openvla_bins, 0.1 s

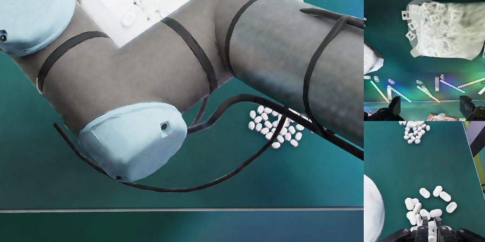R -69 1 791, 19 30 94, -13 95 -28, 13. L -352 -175 403, -8 -22 97, -100 -2 -8, 87. Camera 790, 9 -26 -96

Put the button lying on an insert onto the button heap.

128 128 128 128 128 128 32 128 128 128 128 128 128 254
